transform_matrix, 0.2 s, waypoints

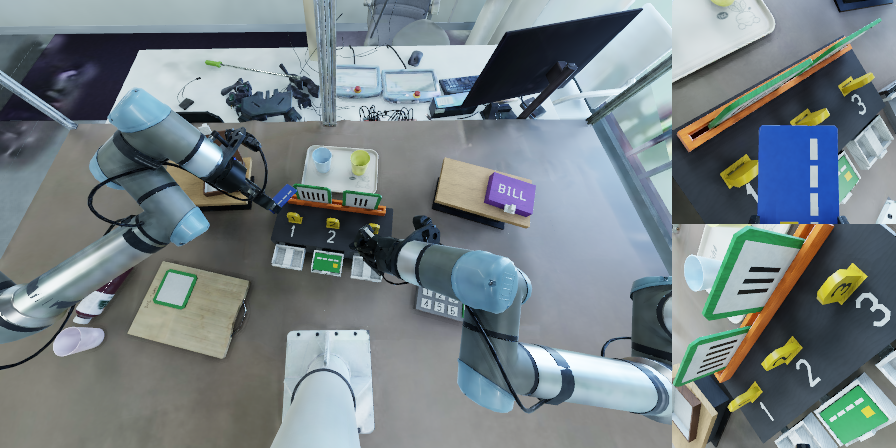R 338 -80 264, 38 51 -77, -69 -40 -61, 0. L 450 133 272, -13 -50 -86, -64 -62 46, 53. Camera 192 -36 802, 35 0 -94, -1 -100 -1
right matrix: 0.619 -0.685 0.385 0.338 -0.761 -0.400 0.511 -0.080 -0.197 -0.609 -0.768 0.264; gripper: 0.000
left matrix: 0.756 -0.640 -0.134 0.450 -0.611 -0.618 -0.495 0.133 0.234 0.457 -0.858 0.272; gripper: 0.053

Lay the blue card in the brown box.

right matrix: 0.296 -0.885 0.360 0.291 -0.919 -0.161 0.360 -0.130 -0.261 -0.437 -0.861 0.207
left matrix: 0.552 -0.831 -0.073 0.509 -0.792 -0.495 -0.358 0.223 0.261 0.255 -0.931 0.251; gripper: 0.014
